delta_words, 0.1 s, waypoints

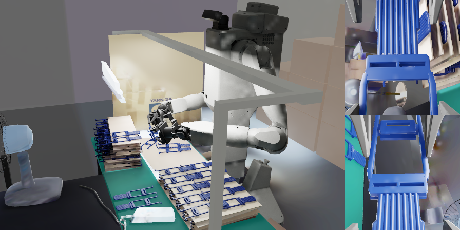R -116 716 1759, -30 20 -93, -40 -92 -7, 61. L -99 718 1673, -77 30 57, 40 91 6, 56. Camera 960, 0 34 94, 100 0 0

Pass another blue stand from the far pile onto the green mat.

R right 19 up 4 away 20 tipaway 0 open 1 L left 2 down 2 near 3 tipaway 1 ccw 1 tipright 1 close 26
